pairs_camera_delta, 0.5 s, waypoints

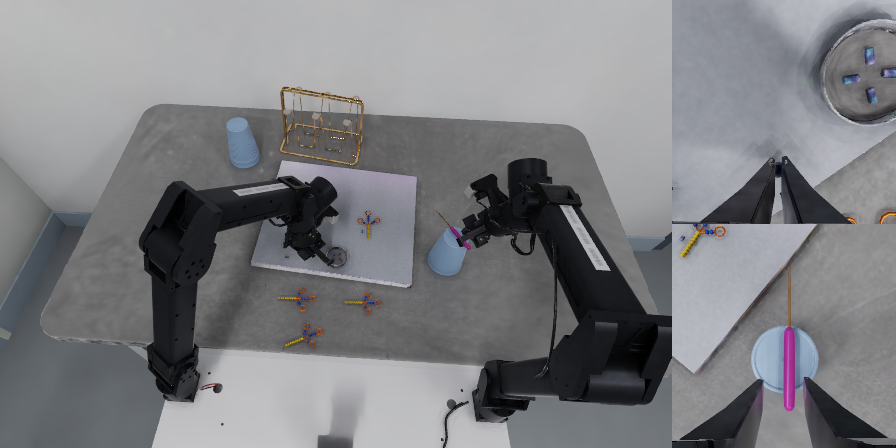R 281 13 830, -25 18 95, 87 -39 30, 23. L -68 73 943, 4 52 85, 66 62 -42, 3. Camera 853, 2 -57 -82

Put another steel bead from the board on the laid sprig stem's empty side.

R: position x=+0 y=+0 z=+0 grip=+1 | L: position x=+118 y=-40 z=+2 rotation rx=+6.5 ry=-9.6 rz=-19.4 grip=-3
